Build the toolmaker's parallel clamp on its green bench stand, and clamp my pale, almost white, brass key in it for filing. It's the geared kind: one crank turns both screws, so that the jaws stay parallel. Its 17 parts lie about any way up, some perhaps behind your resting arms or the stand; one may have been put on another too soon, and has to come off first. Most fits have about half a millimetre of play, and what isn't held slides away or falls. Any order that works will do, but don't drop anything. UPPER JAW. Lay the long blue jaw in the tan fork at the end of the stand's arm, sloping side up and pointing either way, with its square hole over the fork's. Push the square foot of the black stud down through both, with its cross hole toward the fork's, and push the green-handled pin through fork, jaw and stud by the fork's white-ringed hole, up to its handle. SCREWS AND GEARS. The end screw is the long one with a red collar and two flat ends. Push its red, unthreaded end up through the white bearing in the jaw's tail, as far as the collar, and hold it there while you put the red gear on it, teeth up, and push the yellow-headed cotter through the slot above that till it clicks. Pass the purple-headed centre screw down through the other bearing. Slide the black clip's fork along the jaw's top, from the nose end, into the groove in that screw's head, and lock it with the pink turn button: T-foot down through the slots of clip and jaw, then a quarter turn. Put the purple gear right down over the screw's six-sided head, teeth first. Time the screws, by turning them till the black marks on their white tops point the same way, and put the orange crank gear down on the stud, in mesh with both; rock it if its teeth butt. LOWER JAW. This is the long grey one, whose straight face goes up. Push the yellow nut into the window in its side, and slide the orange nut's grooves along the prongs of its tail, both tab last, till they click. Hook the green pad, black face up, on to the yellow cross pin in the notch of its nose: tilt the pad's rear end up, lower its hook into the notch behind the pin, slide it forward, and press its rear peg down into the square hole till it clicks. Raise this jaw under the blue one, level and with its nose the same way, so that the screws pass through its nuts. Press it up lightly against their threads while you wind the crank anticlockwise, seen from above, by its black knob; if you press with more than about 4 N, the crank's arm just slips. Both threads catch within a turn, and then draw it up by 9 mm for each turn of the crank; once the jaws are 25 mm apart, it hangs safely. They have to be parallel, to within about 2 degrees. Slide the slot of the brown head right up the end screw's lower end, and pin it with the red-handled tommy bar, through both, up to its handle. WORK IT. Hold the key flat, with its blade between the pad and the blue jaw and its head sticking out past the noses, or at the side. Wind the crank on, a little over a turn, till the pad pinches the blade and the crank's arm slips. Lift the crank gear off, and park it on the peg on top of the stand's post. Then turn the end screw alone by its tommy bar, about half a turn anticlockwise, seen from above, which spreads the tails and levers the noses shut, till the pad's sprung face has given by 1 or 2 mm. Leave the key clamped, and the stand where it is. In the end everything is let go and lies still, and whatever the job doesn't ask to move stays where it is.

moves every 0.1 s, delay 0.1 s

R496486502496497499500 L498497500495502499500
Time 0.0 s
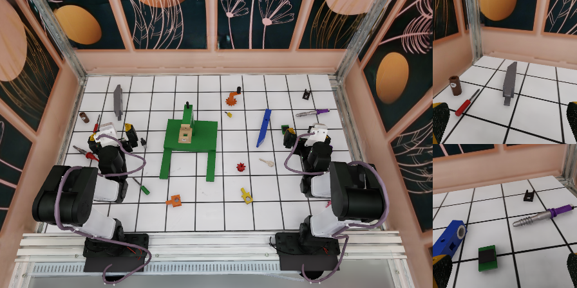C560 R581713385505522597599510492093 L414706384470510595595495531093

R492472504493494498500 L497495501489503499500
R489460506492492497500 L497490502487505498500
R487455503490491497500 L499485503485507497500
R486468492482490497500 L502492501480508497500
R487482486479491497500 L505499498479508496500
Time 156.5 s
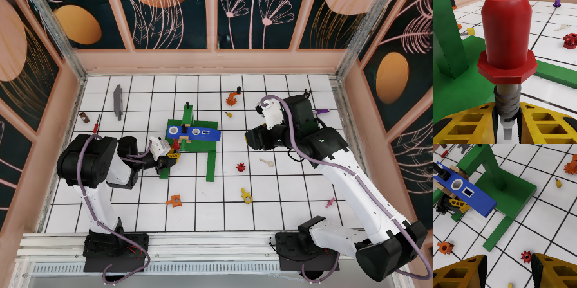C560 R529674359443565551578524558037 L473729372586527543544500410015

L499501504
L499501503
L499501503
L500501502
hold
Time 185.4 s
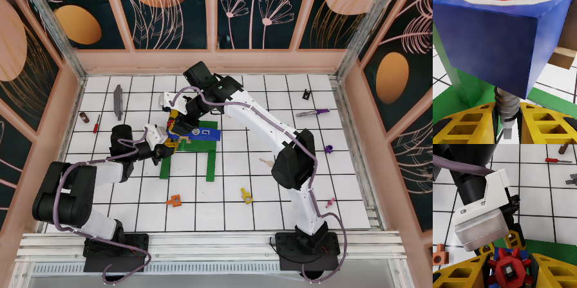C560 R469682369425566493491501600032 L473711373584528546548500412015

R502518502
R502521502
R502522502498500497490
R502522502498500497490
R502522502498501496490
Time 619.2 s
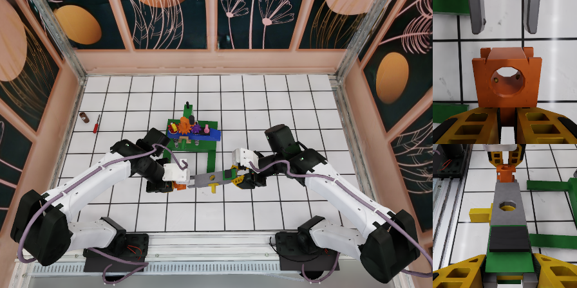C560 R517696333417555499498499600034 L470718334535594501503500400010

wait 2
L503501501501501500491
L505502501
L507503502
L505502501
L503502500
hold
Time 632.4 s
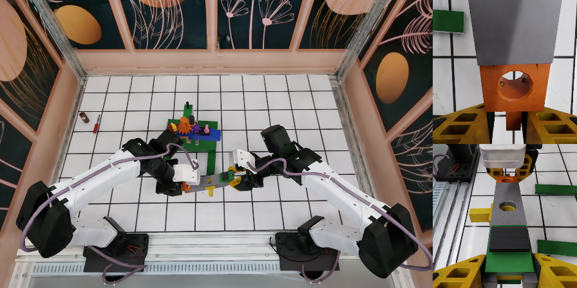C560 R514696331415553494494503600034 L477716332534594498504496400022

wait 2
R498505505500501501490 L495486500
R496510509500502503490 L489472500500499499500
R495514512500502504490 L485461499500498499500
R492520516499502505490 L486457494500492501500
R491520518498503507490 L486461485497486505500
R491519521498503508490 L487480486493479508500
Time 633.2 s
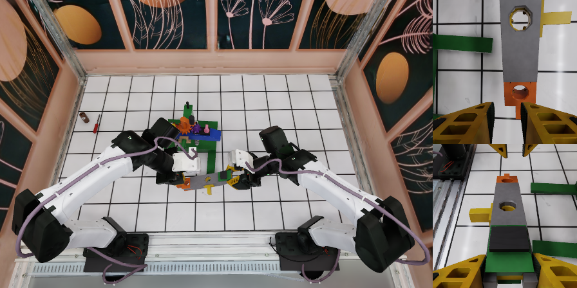C560 R513702334414551495495502600034 L481701337543590509506507400022

R492517523499504509490 L490494492492476509500
R492512521499504509490 L489498506495473507500
R493509517499503508490 L489497516498472504500
R494506515499503507490 L489492525501472501500
R495506514499503506490 L489489529502472499500
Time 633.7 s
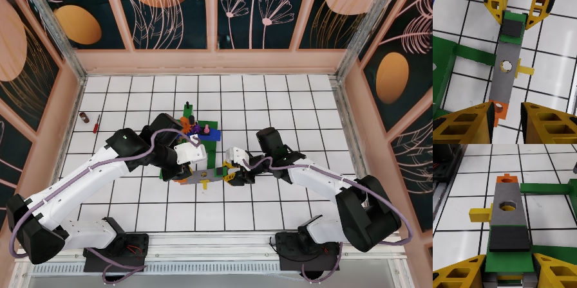C560 R510709341411545497498502600034 L486691339547586518528505404022

R497509513498503506490 L487484531503473497500
R498510512498503506490 L485482532503473496500
R499511512498503505490 L482481531503473495500
R499510512498502505490 L478479532504472494500
R498509512498502505490 L475476532504472493500
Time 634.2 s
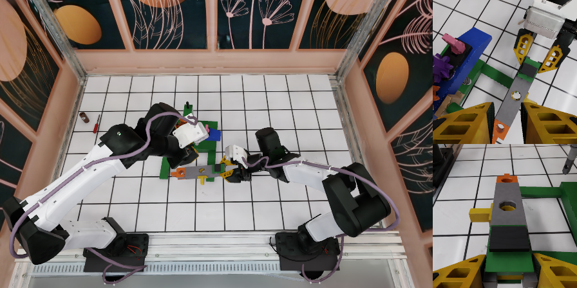C560 R508713345408540499499500600034 L490680349554577535550505414022

R499510512498502505490 L473472531505472492500
R499511511498503506490 L471468530505473491500
R499511511498503506490 L470467528505473490500
R499510512498503505490 L472480521503478495500
R499507514499503505490 L475494514501483499500
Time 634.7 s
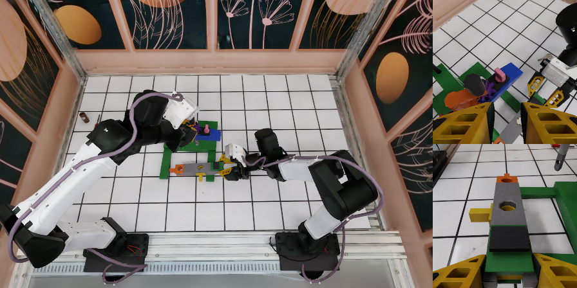C560 R507717349406535500501500600034 L488666359557563553569499427022

R499506515500503506490 L477505509499487503500
R499506515500503506490 L477509507498489505500
R498506515500503506490 L477510506498490506500
R498505515500503506490 L477511506498490506500
R498504516500503506490 L480510504497491506500
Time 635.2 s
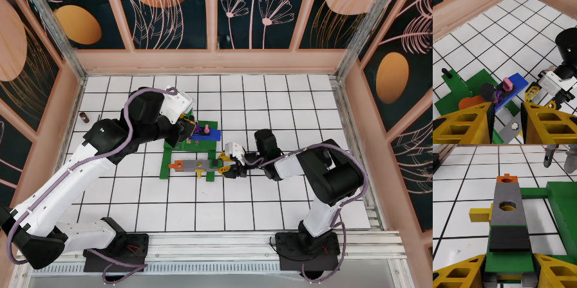C560 R506721354405530502502499600034 L487663361555560558573498432022

R499504518500503506490 L485511501497494505500
R498501523500503505490 L490512498496497505500
R497497526501502504490 L494510497497498504500
R497493528501502503490 L497507497498500502500
R498494525501502503490 L499505498
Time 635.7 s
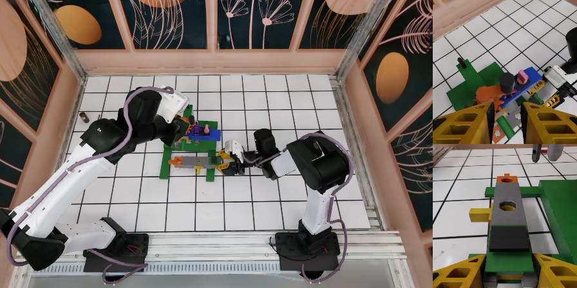C560 R505724359403526504503499600034 L482664362549563561578501437022

R499499519 L501503498
R500503515498502501490 L501504499
R500502515 L501504499
R500500517 L502504500
R500499518 L501501500
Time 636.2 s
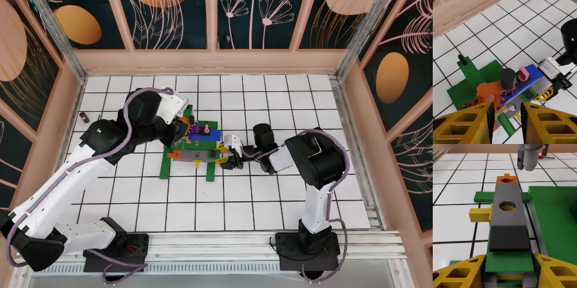C560 R504723364403524504504498600034 L482665362548564560578501437022

R501500515498502501490
R502502511497502500490
R502504507496502500490
R502504507497502500490 L502500500
R502504507497502500490 L502500500
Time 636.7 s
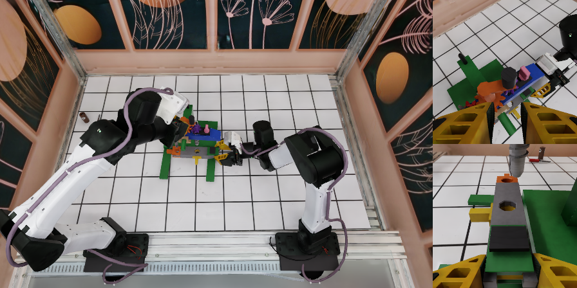C560 R504723366403523504504496600034 L482665362548564560578501437022

R502503507497502500490
R502501507498502500490
R501499505
R500500502
hold
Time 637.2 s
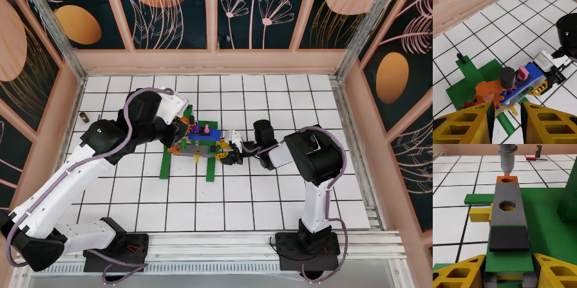C560 R504723368403523506505498600034 L482665362548564560578500437022

hold
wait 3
R499498500499499501490
R498496499498498502490
R498496499499498502490
R499496499
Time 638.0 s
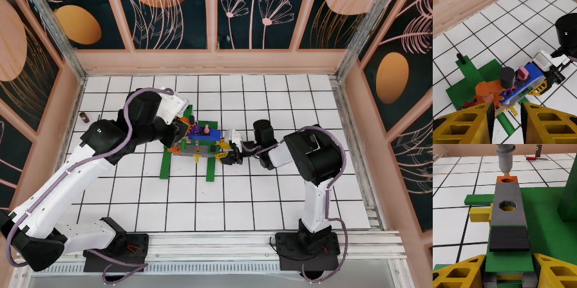C560 R504723368403523505505500600034 L482665362549564560577500437022

R499497499
R499497499
R499497499
R499497499
R499497499
R500498500
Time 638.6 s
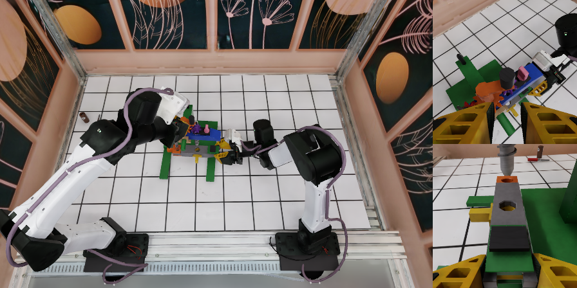C560 R504723368402522504504501600034 L482665362549564560577500437022

R500498500
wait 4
R500497500
R500495500
R500493500
R500491500
R500489500499501500490
R500487500
R500487500
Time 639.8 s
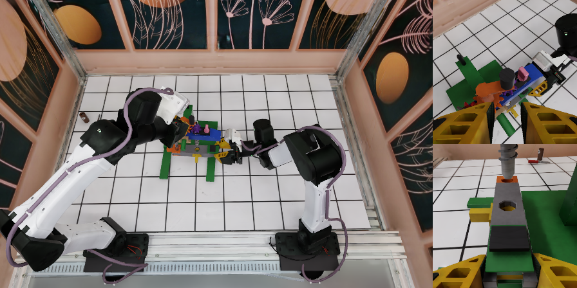C560 R504722368402521504504501600034 L482665362549563560577500437022

R500488500
R501490500
R501491499
R501492499
R501492499
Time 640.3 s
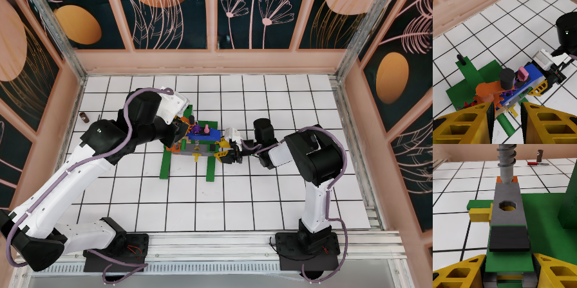C560 R504721368402521504504501600034 L482665362549563560577500437022

R501493499
R500497499
hold
R500502500
R501502501
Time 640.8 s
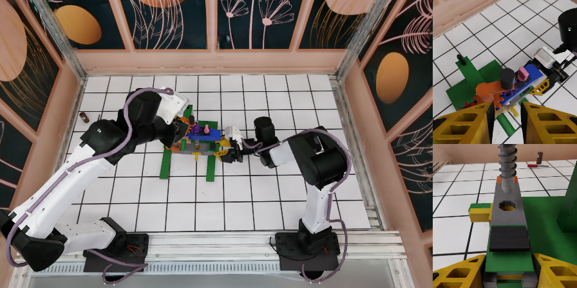C560 R504719368402521504504501600034 L482665362549563560577500437022

hold
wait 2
R500497501
R500494501
R500491501
R500488501
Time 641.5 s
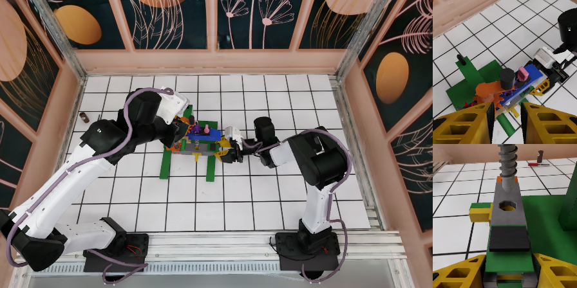C560 R504718367402521504504502600034 L482665362549563560577500437022

R500487501
R500488501
R500489501
R500490501
R500490501
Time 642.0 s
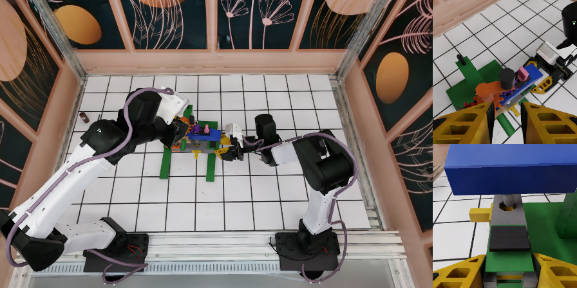C560 R504714367402521504504501600034 L482665362549564560577500437022

R500489501
R500492501
R500495502
R500498501
hold
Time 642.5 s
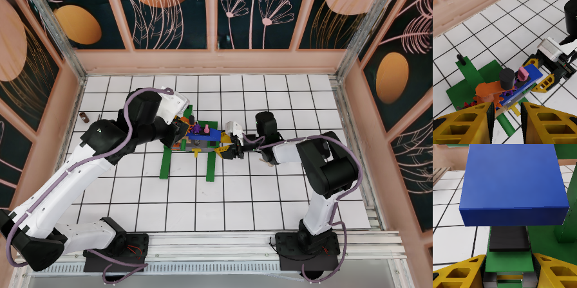C560 R504711367402521504504502600034 L482665362549564560577500437022

R500498502
R500498502
R500498502
R499498501
hold
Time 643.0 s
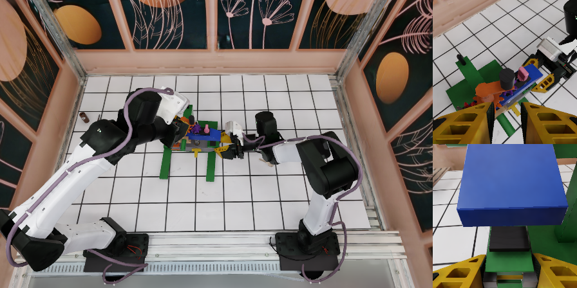C560 R504711367402521504504502600034 L482665362549564560577500437022

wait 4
L506505505500500500512
L511510509500500500512
L515514513500500500507
L514515514
L511511511
